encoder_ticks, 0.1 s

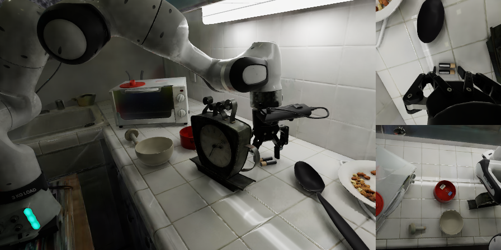R joints -39 43 21 -82 -26 122 -79, 660 -301 16, -4 -14 -99, -95 32 0, 70. Camera 170 -694 381, 45 81 -37, 86 -51 -8
1607,2533,2292,1112,1748,3433,1150,70

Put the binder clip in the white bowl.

1607,2517,2295,1120,1756,3410,1143,69
